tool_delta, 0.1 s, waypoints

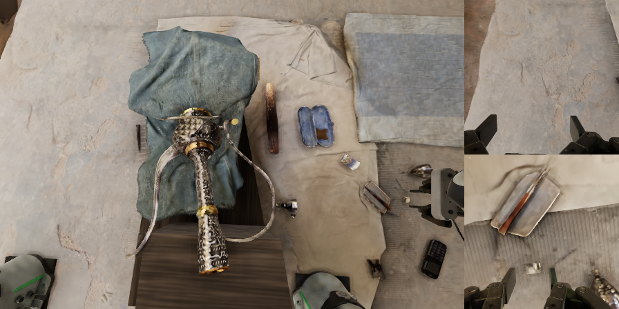R 561 635 -16, -2 100 2, 19 -2 98, 44. L -721 303 82, 3 89 46, 100 -1 -4, 88. Camera 685, -2 98 20, 100 2 0

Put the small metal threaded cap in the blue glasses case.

R495498526501497500501
